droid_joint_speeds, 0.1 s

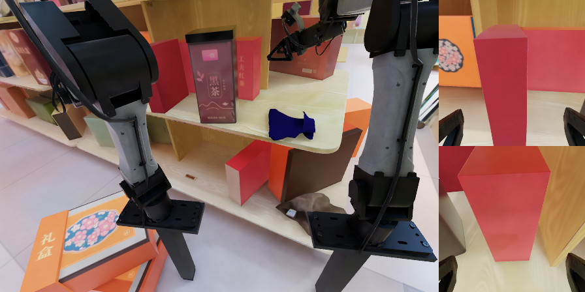R joints 3 113 105 -41 -56 -43, 475 -61 166, 32 86 -41, 94 -35 -1, 97. L joints 55 70 39 22 69 8, 303 386 172, 97 -25 -5, -25 -97 1, 90. Camera -256 -3 319, 78 19 -59, 17 -98 -9

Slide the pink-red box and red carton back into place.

done
